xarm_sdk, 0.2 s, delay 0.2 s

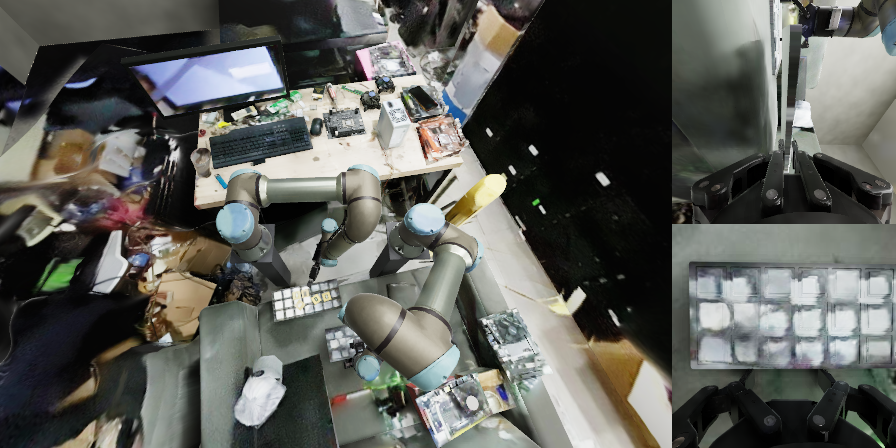R -447 -114 -300, 0 0 -100, 16 -99 0, 88. L -121 103 -275, -93 38 0, 0 -1 100, 11. Camera -338 11 971, 39 -3 -92, -3 -100 2
right.set_servo_cartesian([-447.1, -114.0, -300.1, 180.0, -0.2, 9.3])
right.set_gripper_position(850)
left.set_servo_cartesian([-121.4, 103.3, -274.6, 90.0, 0.3, -112.2])
left.set_gripper_position(110)

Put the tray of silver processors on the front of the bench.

right.set_servo_cartesian([-400.6, -109.1, -302.8, 179.7, -0.2, 4.5])
left.set_servo_cartesian([-121.4, 103.1, -274.3, 90.0, 0.3, -112.2])
left.set_gripper_position(0)
